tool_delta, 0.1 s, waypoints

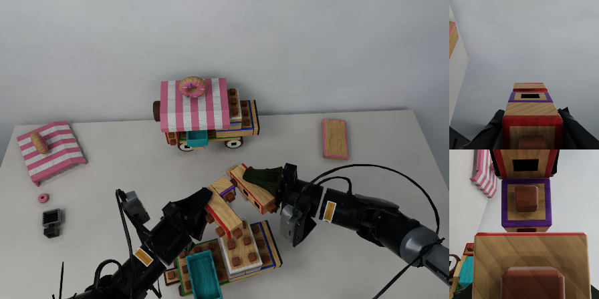R 49 561 287, -91 14 39, -10 -99 12, 31. L -33 567 253, 64 1 77, -11 -99 11, 31. Camera 800, 0 84 54, 100 0 0

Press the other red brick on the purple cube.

R504500501500500500469 L499500500500500500469
